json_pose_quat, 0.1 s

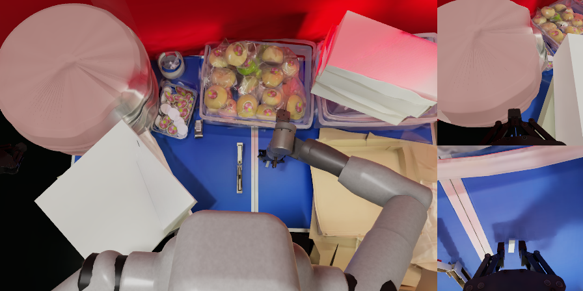R 324 -124 20, -7 1 -100, -13 -99 0, 21. L 257 532 339, 70 -40 -59, -48 -88 3, 0. Camera 123 34 1162, 21 1 -98, 7 -100 0
{"right": {"position": [0.324, -0.124, 0.020], "rotation": [0.002, -0.997, 0.065, 0.034], "gripper": 0.021}, "left": {"position": [0.257, 0.532, 0.339], "rotation": [0.126, 0.866, -0.214, 0.435], "gripper": 0.000}}

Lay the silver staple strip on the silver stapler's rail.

{"right": {"position": [0.323, -0.123, 0.016], "rotation": [0.001, -0.997, 0.063, 0.035], "gripper": 0.020}}
